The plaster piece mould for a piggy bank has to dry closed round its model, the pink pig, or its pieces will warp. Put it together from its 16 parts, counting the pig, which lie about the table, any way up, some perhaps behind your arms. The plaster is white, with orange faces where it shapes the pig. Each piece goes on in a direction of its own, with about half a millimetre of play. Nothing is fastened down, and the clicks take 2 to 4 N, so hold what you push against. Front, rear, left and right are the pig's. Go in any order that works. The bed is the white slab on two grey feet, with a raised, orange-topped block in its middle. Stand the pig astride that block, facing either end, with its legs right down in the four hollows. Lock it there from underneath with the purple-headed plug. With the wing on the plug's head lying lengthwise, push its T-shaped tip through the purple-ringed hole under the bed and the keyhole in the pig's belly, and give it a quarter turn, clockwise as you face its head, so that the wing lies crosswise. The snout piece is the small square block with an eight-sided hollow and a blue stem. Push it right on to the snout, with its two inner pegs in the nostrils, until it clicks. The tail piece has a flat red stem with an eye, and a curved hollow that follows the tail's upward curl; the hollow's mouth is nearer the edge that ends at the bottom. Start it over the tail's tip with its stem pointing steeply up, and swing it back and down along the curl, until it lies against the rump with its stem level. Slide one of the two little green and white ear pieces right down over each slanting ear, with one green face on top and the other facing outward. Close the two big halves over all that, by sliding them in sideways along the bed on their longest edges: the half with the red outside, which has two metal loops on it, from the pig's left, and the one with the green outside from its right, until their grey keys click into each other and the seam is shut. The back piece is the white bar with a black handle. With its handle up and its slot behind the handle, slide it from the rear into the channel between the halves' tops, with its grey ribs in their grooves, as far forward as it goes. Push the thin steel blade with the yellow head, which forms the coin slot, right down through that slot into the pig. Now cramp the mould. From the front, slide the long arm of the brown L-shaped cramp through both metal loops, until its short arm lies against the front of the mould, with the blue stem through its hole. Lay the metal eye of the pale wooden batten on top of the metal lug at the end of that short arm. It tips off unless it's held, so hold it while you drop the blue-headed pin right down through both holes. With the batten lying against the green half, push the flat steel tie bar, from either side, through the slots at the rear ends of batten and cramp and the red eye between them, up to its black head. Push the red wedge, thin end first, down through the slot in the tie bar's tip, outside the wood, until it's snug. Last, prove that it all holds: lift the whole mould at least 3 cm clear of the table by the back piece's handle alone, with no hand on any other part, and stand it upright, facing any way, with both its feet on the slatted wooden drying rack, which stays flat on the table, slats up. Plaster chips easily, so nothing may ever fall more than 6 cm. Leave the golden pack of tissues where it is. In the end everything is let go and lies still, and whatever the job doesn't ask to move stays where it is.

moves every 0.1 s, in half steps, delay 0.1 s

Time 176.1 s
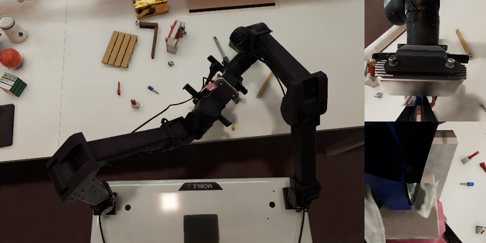C571 R523709347436567462427462557048 L527690340539546580574536443007

L502506501
L501504503
L501504503
L502504501
L502504501
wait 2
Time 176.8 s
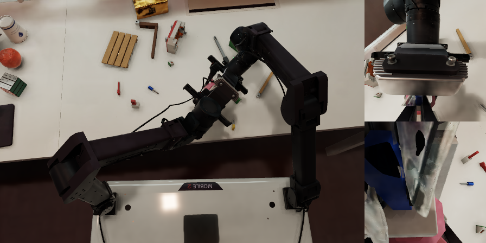C571 R523709347436567462427462557048 L527691340539546580574536443007

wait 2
L500504500
L501504503501498498493
L500508504
R497498498 L500508504
R496496495 L499510506
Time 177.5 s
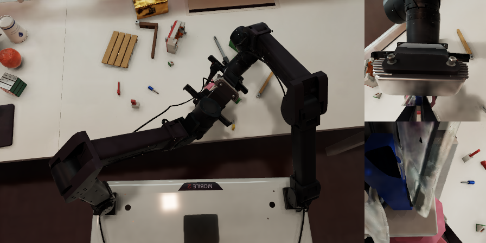C571 R524709347437568462426463557048 L527692341539545580575536444007

R497498498 L500506504
R497498498 L499508506
R497498498 L499508506
R497496498 L499508506
R496496495 L498506503
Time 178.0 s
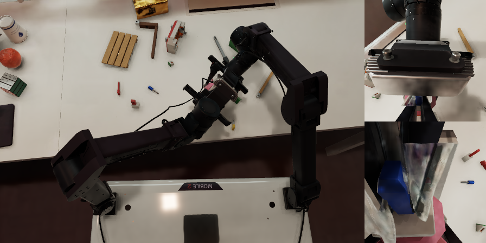C571 R524709348436568463427462557048 L527693341539544581575536444007

R496496495 L498500499
R496496495 L498494496
R496496495 L498494496
R495498497 L498496499
hold
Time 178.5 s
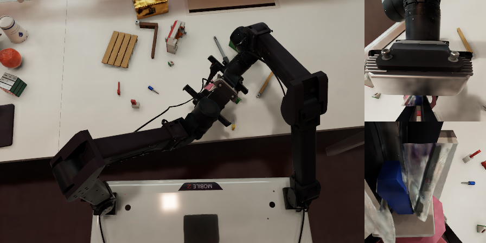C571 R524709347437567462426463557048 L527693341539545580575536444007

hold
hold
hold
hold
hold
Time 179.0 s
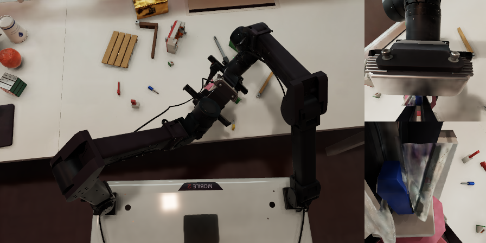C571 R523709347436567462427462557048 L527693341539545580575536444007

hold
L500500500500500500514
L500500500500500500513
L500498500500500500510
R519512514505502492490
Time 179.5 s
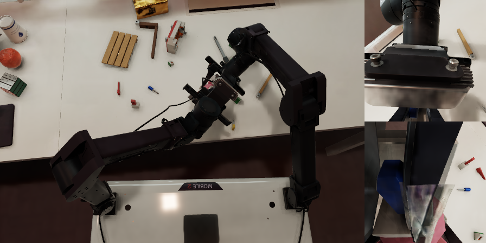C571 R520707345434563460428461557048 L527692341539545580575535444019

R521512515505502492490
R517512511505500492490
R512510507505500492490 L494496491
R507508504503500495490 L488490481
R504504505 L489490484
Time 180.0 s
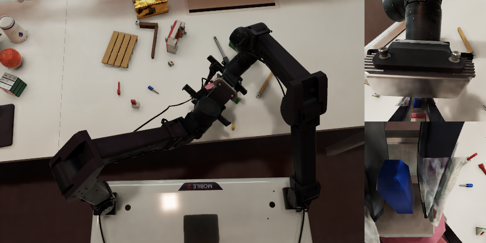C571 R523708346436566461427463558048 L526692340538546580575536444019

R502502504 L492490486
L491492485
L492490483
L493490484
L492490486
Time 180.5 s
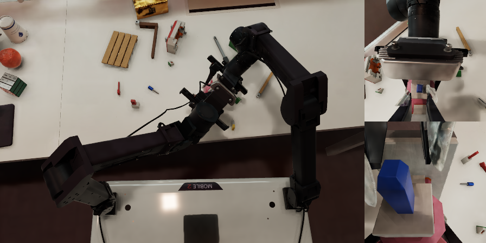C571 R523708347436566462427463557048 L525690337539545580575535444019

L492492486
L492490486
L495494490
L498496496
hold
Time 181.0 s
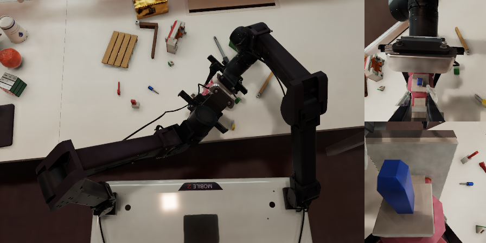C571 R523708347436566462427463557048 L524689334539545580575535444019

hold
R498500499493508493490 L486498477494502501500
R497500498484518488490 L475496456489504503500
R493500496480522483490 L454502457484506499500
R493496493479522485490 L436512470479506496500
R494494494482520487490 L441516482479504496500
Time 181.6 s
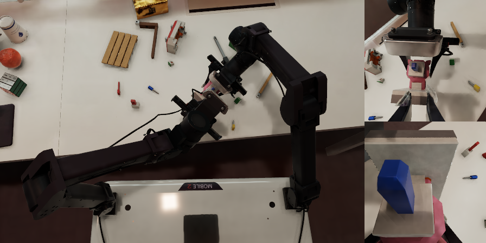C571 R522709347437568462432476569048 L515688328541552575573530439019

R493492496484520488490 L442520483477502495500
R493490496483520485490 L438528482475502494500
R493490493484518488490 L441530485476502492500
R493490493482522487490 L442528483478500491500
R493490493482524484490 L442528480477498488500
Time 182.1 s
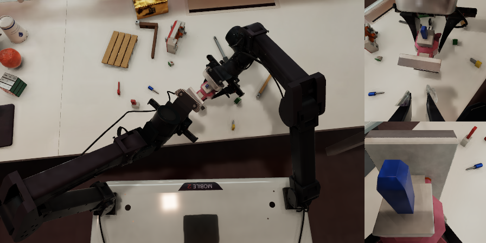C571 R521708346439570462444496583048 L499694325544562565576513436019

R492492495485520486490 L453524485483498489500
R492492495484520488490 L472544492482500491500
R493490496482524487490 L484564499481500493500
R494490499487520490490 L493554500484500495500
R490488496487522487490 L500520500494502494500
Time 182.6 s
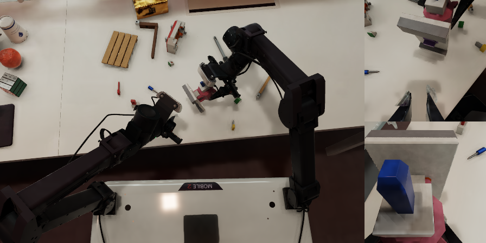C571 R520708345441572463459513590048 L492705323545569557578501437019

R490488494482526484490 L506498501499502494500
R490490494478530482490 L504498500
R490488494478532482490 L504498500
R490486496478532482490 L504498500
R489486495480532483490 L504498500
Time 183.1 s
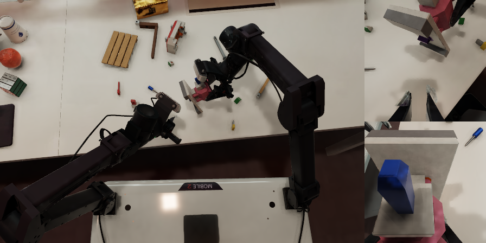C571 R518707344443574464482532593048 L492705323546569557578500437019

R489488495480532483490 L504498500
R489490495480532483490 L502498501
R489490495480534483490
R489490498481534481490
R489488498483534482490
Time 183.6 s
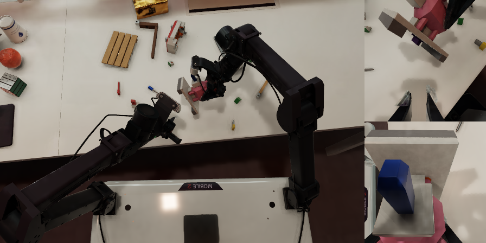C571 R516706342446576464513549586048 L492705324547568556577499437019

R490490496482534484490
R489490498482534484490
R488492497482534484490
R488494497482534484490
R488492500483536485490
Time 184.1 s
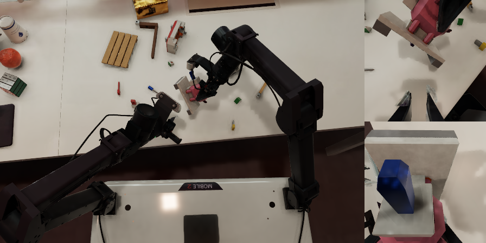C571 R514705341448578465542559569048 L492705324547568556577499437019

R488492500485536483490
R488492500485536483490
R489494498483534485490
R489494498485534486490
R490496501485536486490
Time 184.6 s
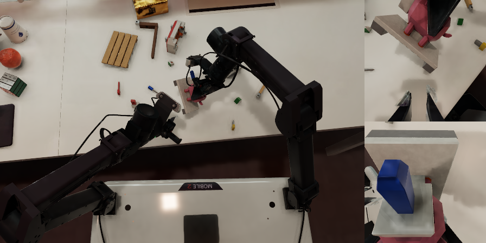C571 R512705339450580467569560540048 L492705324547568556577499437019

R488496500486536484490
R488496500486536484490
R488496500485536486490
R490496501485536486490
R489498503487538487490
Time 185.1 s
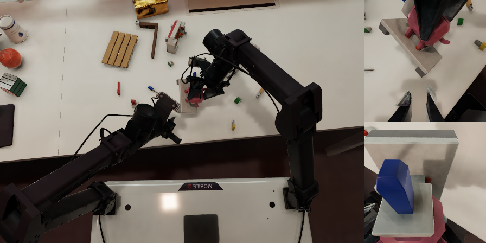C571 R510705338451581469583555512048 L492705324547568556577499437019

R489498503488538485490
R489498503488536485490
R489498503487536487490
R490498501487538487490
R489500503487538487490
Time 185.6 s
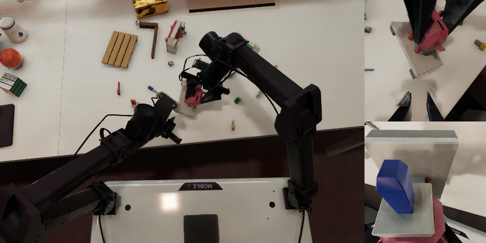C571 R508706337452583471588543479048 L492705324547568556577499437019

R489500503489538488490
R489500503489538488490
R489498503490538486490
R488498504489538488490
R489500503489540488490
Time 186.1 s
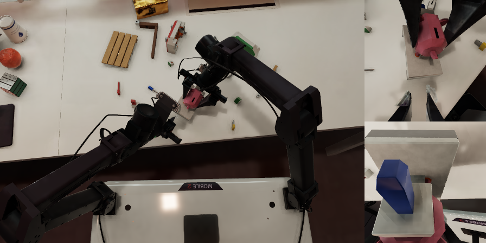C571 R506707336453584473581528449048 L492705324547568556577499437019

R491502504489540488490
R491500504489540488490
R490498505489540488490
R491498504489540488490
R491500504490540489490
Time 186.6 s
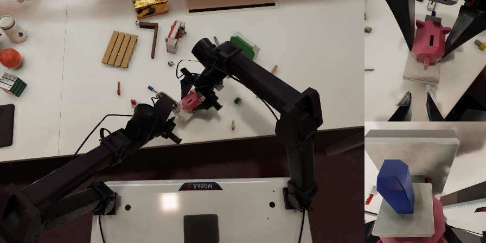C571 R504708335454585475563511423048 L492705324547568556577499437019

R491500504490540489490
R488500504491536492490
R488500504493534493490
R491510506499522494490
R496514507502512497490
